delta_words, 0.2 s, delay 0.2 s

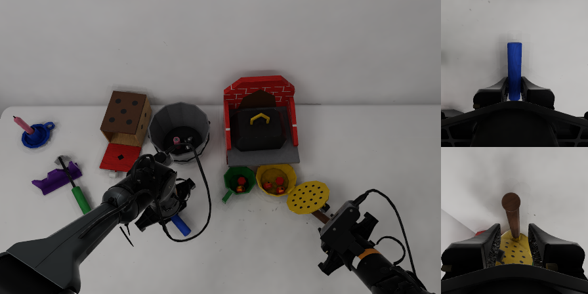R 233 711 156, -16 75 65, -64 42 -65, 33. L -118 738 193, 0 100 -1, -74 -1 -67, 18. Camera 776, 0 90 44, 100 0 0

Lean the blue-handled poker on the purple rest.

R tipaway 0 open 1 L right 2 up 20 away 3 tipaway 0 close 18
